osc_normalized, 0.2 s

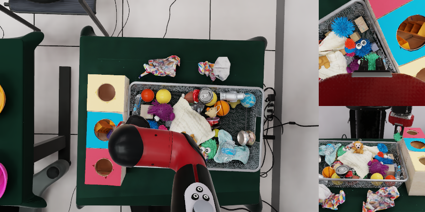R 577 107 199, -2 0 -100, 51 86 -1, 12. Camera 675 33 1031, -1 -1 -100, -3 -100 1

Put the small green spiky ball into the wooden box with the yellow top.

[0.018, 0.007, 0.018, 0.008, -0.004, 0.005, 1.00]
